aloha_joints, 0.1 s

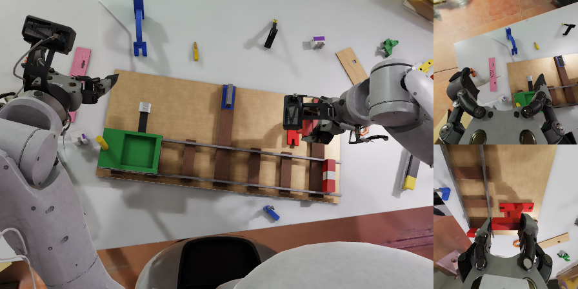R joints -40 -49 33 -101 -33 -34 80, 380 -126 107, 3 27 -96, 99 -12 -1, 56. L joints 83 -83 -117 -117 62 -33 -70, 458 354 228, 79 -19 -58, -25 -97 -2, 121. Camera 155 195 868, 23 -14 -96, -3 -99 14
[1.443, -1.456, -2.041, -2.048, 1.074, -0.578, -1.215, 1.00, -0.700, -0.856, 0.579, -1.767, -0.572, -0.586, 1.400, 0.47]

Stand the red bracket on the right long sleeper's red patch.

[1.443, -1.456, -2.041, -2.048, 1.074, -0.578, -1.215, 1.00, -0.698, -0.852, 0.575, -1.764, -0.575, -0.586, 1.396, 0.13]
